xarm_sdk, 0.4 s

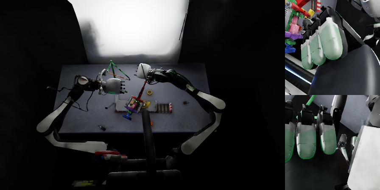R 490 -31 228, -11 9 -99, -49 -87 -3, 38, tips 30 98 69, 35 37 77, 15 70 -3, 30 67 -19, 44 66 -31. L 404 159 230, 34 -15 -93, -7 -99 13, 84, tips 2 -131 86, 3 -22 91, 16 -80 19, 36 -79 13, 54 -79 7. Camera -132 25 1203, 46 -3 -89, -1 -100 2
right.set_servo_cartesian([490.0, -31.4, 228.0, -178.5, 8.0, -28.8])
right.set_gripper_position(333)
right.move_thumb(29.7, 97.9, 69.3)
right.move_index(34.5, 36.7, 77.0)
right.move_middle(14.8, 69.7, -3.2)
right.move_ring(29.8, 66.9, -18.8)
right.move_little(43.9, 66.1, -31.4)
left.set_servo_cartesian([404.5, 158.7, 230.2, 171.9, -20.1, -1.1])
left.set_gripper_position(727)
left.move_thumb(2.4, -130.8, 85.8)
left.move_index(2.6, -22.4, 91.4)
left.move_middle(16.0, -79.5, 19.4)
left.move_ring(36.0, -78.9, 13.2)
left.move_little(54.0, -79.4, 7.2)

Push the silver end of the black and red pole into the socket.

right.set_servo_cartesian([489.0, -28.6, 207.3, -178.6, 8.6, -28.3])
right.set_gripper_position(306)
right.move_index(34.5, 35.9, 77.3)
left.set_servo_cartesian([404.5, 158.3, 230.2, 171.9, -20.1, -1.1])
left.set_gripper_position(774)
left.move_thumb(2.5, -130.6, 85.9)
left.move_ring(35.9, -78.9, 13.2)
